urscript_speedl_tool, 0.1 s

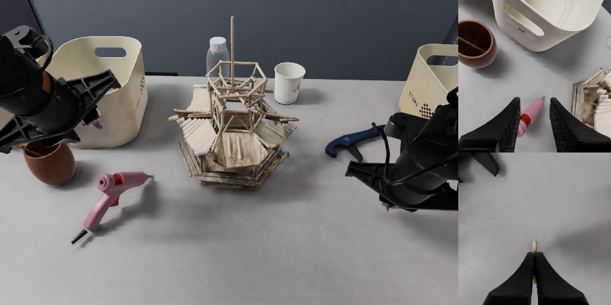R 271 409 303, 18 92 36, 90 0 -45, 3. L -213 296 347, -1 84 53, 83 -30 48, 30. Camera 463, 1 71 71, 100 -1 0

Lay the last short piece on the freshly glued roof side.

speedl(in_tool([-0.023, -0.119, -0.062, 0.14, 0.08, -0.24]), a=5) # right
rq_move(255) # right
speedl(in_tool([0.076, -0.108, 0.000, -0.02, -0.01, -0.32]), a=5) # left
rq_move(178) # left
